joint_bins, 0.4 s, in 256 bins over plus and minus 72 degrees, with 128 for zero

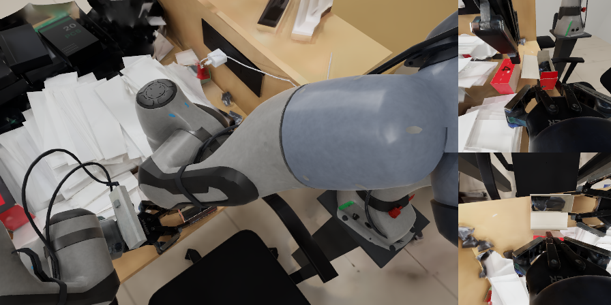R joints -58 -31 110 -136 46 138 22, 315 -76 79, -1 1 -100, 8 100 1, 1. L joints -27 25 -21 -142 -121 136 -9, 244 -18 35, -11 -86 -50, -99 13 0, 43. Camera -7 18 810, 38 -29 -88, -59 -80 1

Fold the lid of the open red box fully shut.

100 127 140 142 131 98 121 1 128 128 128 128 133 127 126 125
